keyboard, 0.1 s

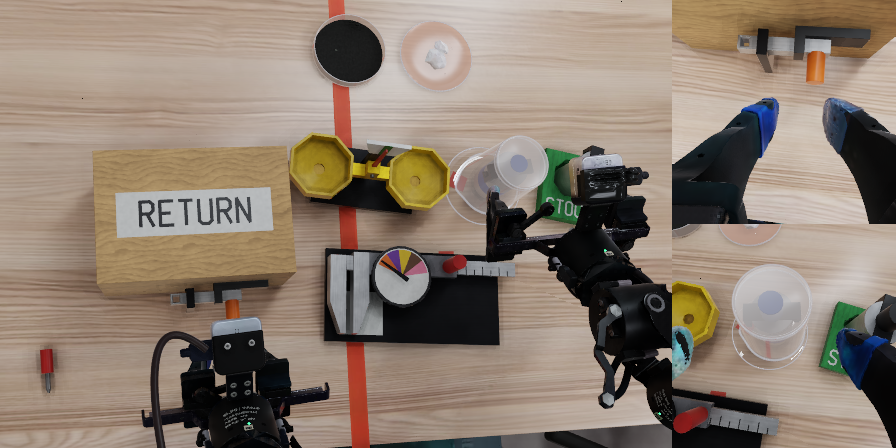R 369 753 207, -11 66 74, 99 0 14, 89. L 53 792 42, -10 75 65, 99 1 15, 29. Camera 873, 20 96 21, 98 -20 0

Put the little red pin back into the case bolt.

L> a12 w1 k4 e1
